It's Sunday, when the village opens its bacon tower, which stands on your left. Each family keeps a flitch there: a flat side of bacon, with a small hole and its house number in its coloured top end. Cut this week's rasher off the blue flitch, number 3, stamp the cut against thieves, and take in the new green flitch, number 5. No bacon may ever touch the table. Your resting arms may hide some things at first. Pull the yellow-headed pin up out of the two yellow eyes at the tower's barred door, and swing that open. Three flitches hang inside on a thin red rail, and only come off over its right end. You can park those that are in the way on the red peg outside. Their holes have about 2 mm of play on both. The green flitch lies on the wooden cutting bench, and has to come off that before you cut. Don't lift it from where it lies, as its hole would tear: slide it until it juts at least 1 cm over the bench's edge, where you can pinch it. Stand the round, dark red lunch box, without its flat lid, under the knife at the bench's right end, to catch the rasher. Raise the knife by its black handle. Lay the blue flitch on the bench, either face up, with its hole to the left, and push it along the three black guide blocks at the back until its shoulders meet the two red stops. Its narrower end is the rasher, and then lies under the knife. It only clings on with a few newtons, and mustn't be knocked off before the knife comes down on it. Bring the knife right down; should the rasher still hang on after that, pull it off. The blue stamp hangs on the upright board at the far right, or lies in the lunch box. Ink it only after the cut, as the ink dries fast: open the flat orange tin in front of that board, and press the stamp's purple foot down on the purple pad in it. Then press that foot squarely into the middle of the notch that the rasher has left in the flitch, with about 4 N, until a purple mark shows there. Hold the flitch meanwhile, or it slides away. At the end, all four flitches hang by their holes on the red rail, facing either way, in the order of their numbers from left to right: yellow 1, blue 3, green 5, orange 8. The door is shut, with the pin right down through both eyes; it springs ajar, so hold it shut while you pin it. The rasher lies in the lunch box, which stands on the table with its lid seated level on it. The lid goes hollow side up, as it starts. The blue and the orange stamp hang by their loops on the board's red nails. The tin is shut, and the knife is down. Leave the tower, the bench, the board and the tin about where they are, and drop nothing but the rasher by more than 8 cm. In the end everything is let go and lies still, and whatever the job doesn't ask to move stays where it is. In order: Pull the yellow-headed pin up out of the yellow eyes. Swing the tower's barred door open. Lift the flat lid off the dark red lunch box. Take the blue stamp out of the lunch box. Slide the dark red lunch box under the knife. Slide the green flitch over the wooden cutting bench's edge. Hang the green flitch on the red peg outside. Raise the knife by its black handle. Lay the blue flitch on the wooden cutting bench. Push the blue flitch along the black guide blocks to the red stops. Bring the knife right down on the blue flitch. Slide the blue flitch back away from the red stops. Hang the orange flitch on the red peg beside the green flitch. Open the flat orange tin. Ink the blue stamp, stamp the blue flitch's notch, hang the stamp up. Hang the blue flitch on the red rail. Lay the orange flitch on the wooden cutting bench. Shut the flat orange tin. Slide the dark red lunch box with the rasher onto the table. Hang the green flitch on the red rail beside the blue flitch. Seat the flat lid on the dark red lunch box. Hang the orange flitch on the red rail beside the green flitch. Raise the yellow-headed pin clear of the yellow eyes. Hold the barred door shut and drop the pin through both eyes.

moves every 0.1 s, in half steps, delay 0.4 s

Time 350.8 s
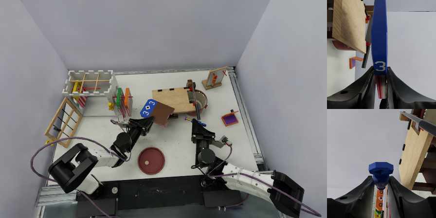C561 R531695344515496599503600504019 L487701352544500590497400501014

R471504510500504506490
R475508508
R480508505498502502490
R488514503
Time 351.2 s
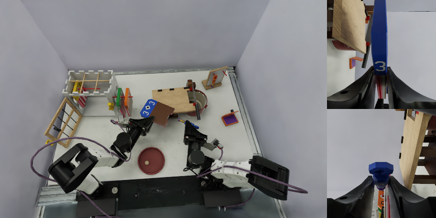C561 R525696345517497598496600504019 L487701352544500590497400501014

R490516503496504496490
R490518505496504494490
R488520507497504492490
R488524507497504492490
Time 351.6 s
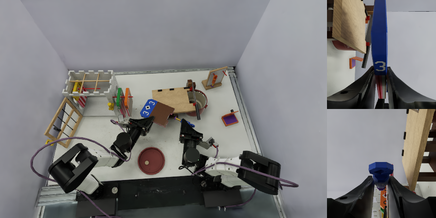C561 R521695346517497599495600504019 L487701352544500590497400501014

R492520505496504494490
R496514504496504494490
R502510500498504496490
R504514500496504494490
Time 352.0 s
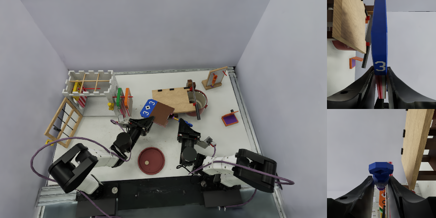C561 R518697347517497599496600503019 L487701352544500590497400501014

R506516498496504494490
R506516498496504494490
R506514498498504496490
R504512498
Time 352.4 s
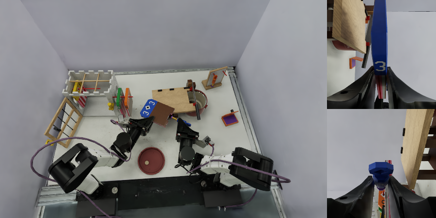C561 R517696347517497599496600503019 L487701352544500590497400501014

R502510498
R502504498
hold
hold
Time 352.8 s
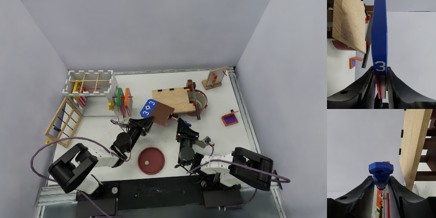C561 R518698348518498598498600502019 L487701352544500590497400501014

hold
hold
R502506500
R502506500
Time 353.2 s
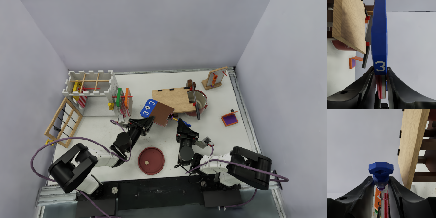C561 R518698348519498598498600503019 L487701352544500590497400501014

R500506500
hold
hold
hold
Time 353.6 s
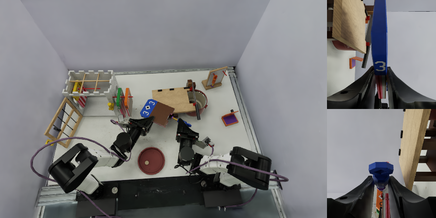C561 R518698347519498598497600503019 L487701352544500590497400501014

hold
hold
R494504502498496498490
R486506503498492500490
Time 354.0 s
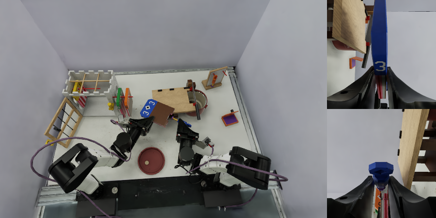C561 R518698347519498598498600503019 L487701352544500590497400501014

R482508505498488500490
R477508509498486502490
R481508509498490502490
R489508511498494502490
R493504512
R491498511
R485496513
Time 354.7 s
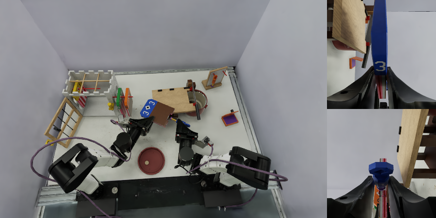C561 R515699347514498599498600502019 L487701352544500590497400501014

R479496515
R475492518
R473488518502500506490
R473484518501500508490
